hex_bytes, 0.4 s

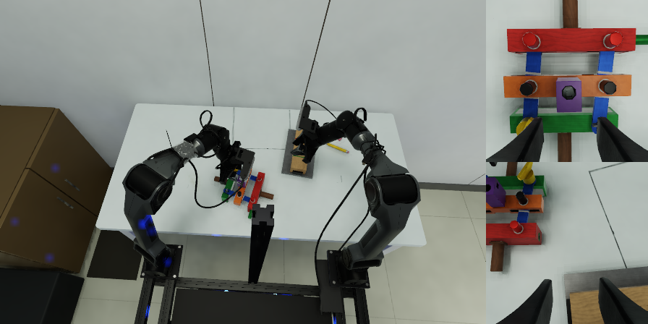R 178 835 533, -55 82 16, 29 1 96, 36. L -32 884 458, 22 97 -8, -30 -1 -95, 42. Camera 1016, -1 87 49, 100 1 0

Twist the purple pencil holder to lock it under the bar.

800800800800800800A1B7FC8058047FD8067F291D
